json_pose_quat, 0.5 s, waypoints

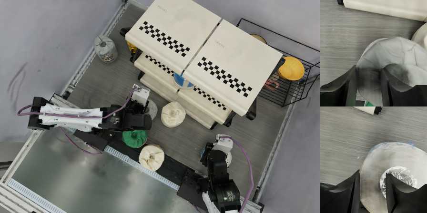R 151 -242 161, 63 11 -77, 22 -97 4, 32. L 186 136 173, 72 9 -69, 5 -100 -8, 31. Camera 70 -35 988, 19 10 -98, 47 -88 0
{"right": {"position": [0.151, -0.242, 0.161], "rotation": [0.019, -0.933, -0.112, -0.342], "gripper": 0.032}, "left": {"position": [0.186, 0.136, 0.173], "rotation": [0.048, -0.919, -0.007, -0.391], "gripper": 0.031}}

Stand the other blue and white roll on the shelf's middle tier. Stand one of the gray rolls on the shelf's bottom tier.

{"right": {"position": [0.151, -0.165, 0.295], "rotation": [0.050, -0.838, -0.328, -0.434], "gripper": 0.000}, "left": {"position": [0.200, 0.174, 0.193], "rotation": [0.068, -0.834, -0.204, -0.509], "gripper": 0.000}}
